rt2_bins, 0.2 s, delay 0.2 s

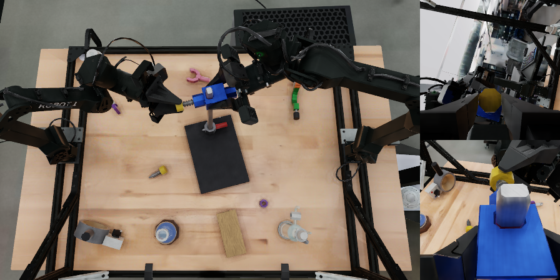R 80 -3 309, -21 84 -51, 97 25 1, 42. L 61 74 309, -42 -89 18, -27 -7 -96, 26. Camera -160 -3 949, 21 1 -98, 0 -100 -1

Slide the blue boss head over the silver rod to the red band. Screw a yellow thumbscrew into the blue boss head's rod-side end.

0 128 128 128 128 128 128 255 129 125 128 128 128 128 255
